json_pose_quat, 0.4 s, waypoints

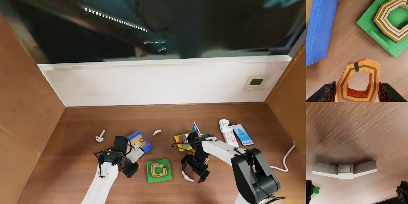R 214 -110 47, -30 21 -93, -68 -73 5, 87. L 229 192 124, 24 -23 -94, -69 -73 1, 41. Camera -49 68 882, 69 2 -72, 0 -100 -3
{"right": {"position": [0.214, -0.110, 0.047], "rotation": [0.046, -0.913, 0.363, 0.181], "gripper": 0.087}, "left": {"position": [0.229, 0.192, 0.124], "rotation": [0.066, 0.916, -0.363, 0.157], "gripper": 0.041}}

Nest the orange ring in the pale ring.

{"right": {"position": [0.223, -0.104, 0.052], "rotation": [0.063, -0.914, 0.366, 0.162], "gripper": 0.088}, "left": {"position": [0.245, 0.128, 0.120], "rotation": [0.081, 0.864, -0.467, 0.169], "gripper": 0.030}}
